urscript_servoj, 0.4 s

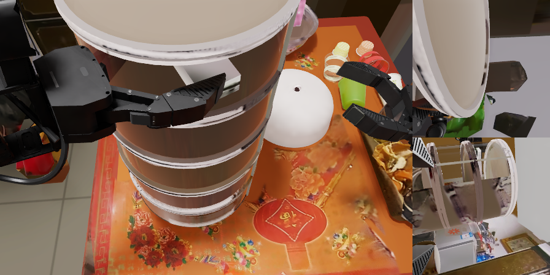R joints -14 -43 -4 -93 -64 18 68, 512 -218 351, 29 92 27, 95 -25 -17, 108. L joints 29 117 40 -129 108 -4 -10, 442 5 490, 43 -89 -15, -90 -44 0, 82. Camera 157 25 762, 54 -4 -84, -8 -100 0
servoj([-0.2413, -0.7530, -0.0626, -1.6177, -1.1200, 0.3170, 1.1890]) # right
rq_move(0) # right
servoj([0.4978, 2.0502, 0.6963, -2.2572, 1.8901, -0.0622, -0.1741]) # left
rq_move(61) # left

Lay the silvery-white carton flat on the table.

servoj([0.3412, 1.8119, 0.6412, -2.3205, 1.8379, 0.1349, -0.2410]) # left
rq_move(87) # left
